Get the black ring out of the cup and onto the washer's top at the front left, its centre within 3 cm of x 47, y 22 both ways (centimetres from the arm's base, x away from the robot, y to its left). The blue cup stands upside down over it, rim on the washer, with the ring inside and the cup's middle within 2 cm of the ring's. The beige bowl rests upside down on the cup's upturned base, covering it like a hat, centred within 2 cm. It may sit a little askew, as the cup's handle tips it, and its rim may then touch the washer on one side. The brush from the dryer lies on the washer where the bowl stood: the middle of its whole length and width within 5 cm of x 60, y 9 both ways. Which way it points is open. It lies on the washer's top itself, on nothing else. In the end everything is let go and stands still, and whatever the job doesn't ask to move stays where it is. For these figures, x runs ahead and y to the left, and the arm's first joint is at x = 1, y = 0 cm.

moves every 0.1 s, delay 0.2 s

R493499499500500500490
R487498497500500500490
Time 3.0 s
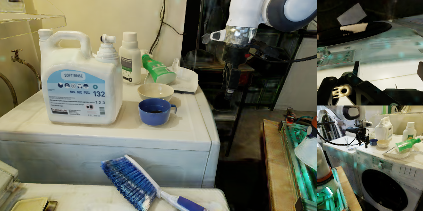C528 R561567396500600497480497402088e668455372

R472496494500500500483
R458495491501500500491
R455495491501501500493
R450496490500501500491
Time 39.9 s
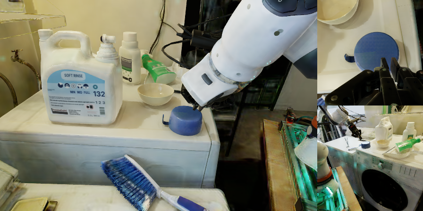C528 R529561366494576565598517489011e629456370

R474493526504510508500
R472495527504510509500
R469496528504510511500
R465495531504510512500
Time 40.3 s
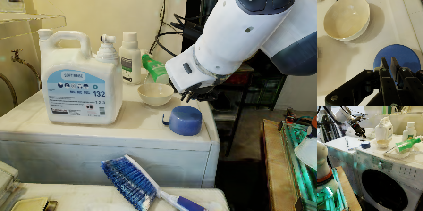C528 R520558374491572568594529481011e625457372

R472497525503508510500
R470498526502509511500
R468499527502511514500
R468499527502511514500
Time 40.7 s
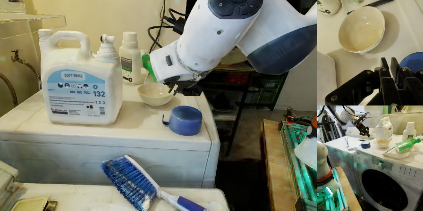C528 R511557382488569572588541475011e620458373

R471500524501513516500
R475501520499515518500
R483501513496527531500
R490500507493538543500
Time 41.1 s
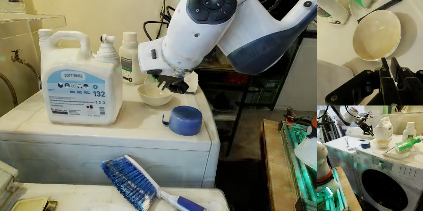C528 R503556389486566574577555466011e616460374

R495500503492545550500
R497499501494535538500
R498499501494537541500
R499499502493542545500
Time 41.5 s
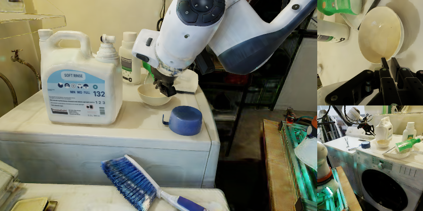C528 R501556391485566574531574440011e614461374

R500499502491548552500
R500499502491549554500
R501500502494538540500
R501500501493539541500
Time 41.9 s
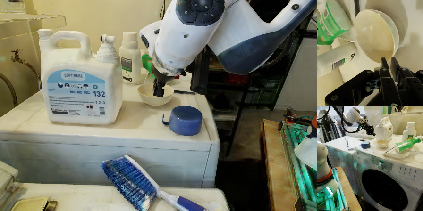C528 R500556391485566574476570433011e614461374

R498500505496532535515
R494501509498527531515
R484507517502519526516
R477511521504514523508
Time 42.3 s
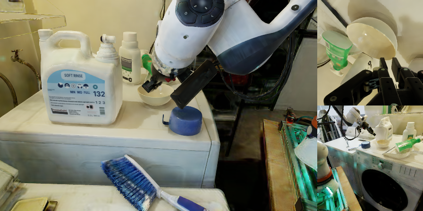C528 R499556391484565574426541447023e613461374

R478513519504510517505
R480517517504505511500
R483516513504502507500
R486515511504500504500
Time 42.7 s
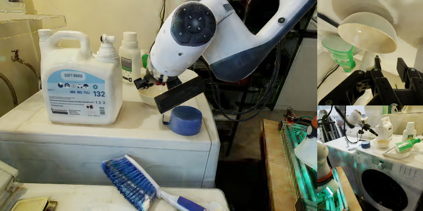C528 R495559396480559578414527457031e610463374

R488513509504500503500
R490510508504500502500
R491507506503500501500
R493507505
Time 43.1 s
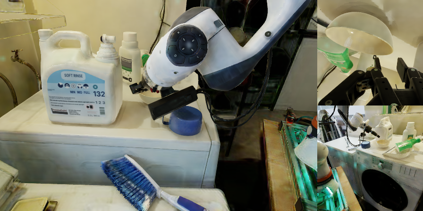C528 R491563399477556580413524458031e606465374

R494507505
R494508506502501500500
R495508506
R495506504
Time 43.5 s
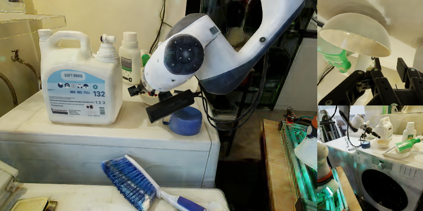C528 R489566401476554580413524457031e604467374

R496503503
R497501502
R498500502
R499500502
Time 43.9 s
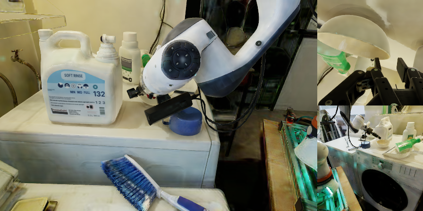C528 R488567401476554581413524458031e603468374

R499500502
R499500502
R499500502
R499500502
R499500502
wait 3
R501499501
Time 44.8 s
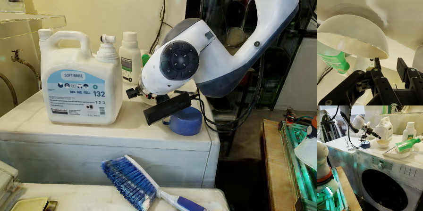C528 R488567401476554581413524458031e602468374

R501498501
R501499500
hold
hold
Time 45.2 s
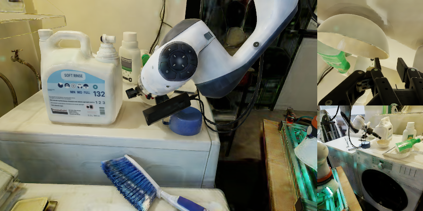C528 R488567402476553581412525458031e602469374

hold
R500500502
R499501503
R497504507
R494506511
R492509516
R490511519
R489512518
R488513517
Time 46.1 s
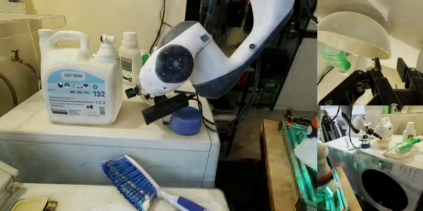C528 R487568405477552582412526460031e601470374

R489512514498498501500
R490511512497498501500
R493509508497498501500
R494507506497499501500
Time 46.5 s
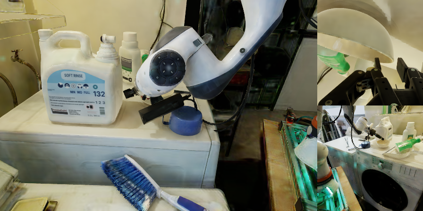C528 R485571410477551583412526460031e598471375

R495505503497499501500
R496504501497499501500
R496503501497498501500
R497503501497498500500
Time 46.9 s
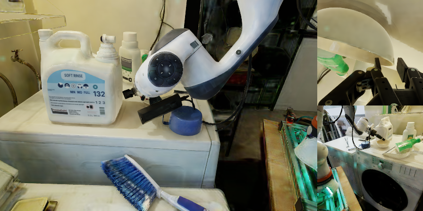C528 R484572411477551583412526460031e597472376

R497503501498498500470
R498503501498499500470
R498503501498499500473
R498504501497499500483
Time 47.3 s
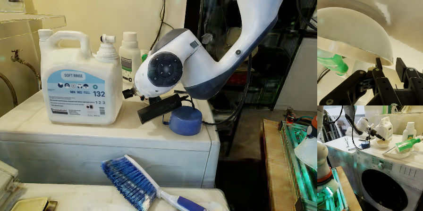C528 R483572411477551583412525460023e597472376

R498503501497499500492
R498503501497499500495
R498501500497499500495
R499498500497499500495
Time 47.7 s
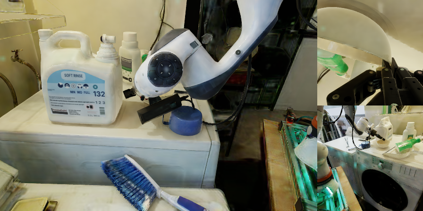C528 R483572411477551583412525460005e597472376

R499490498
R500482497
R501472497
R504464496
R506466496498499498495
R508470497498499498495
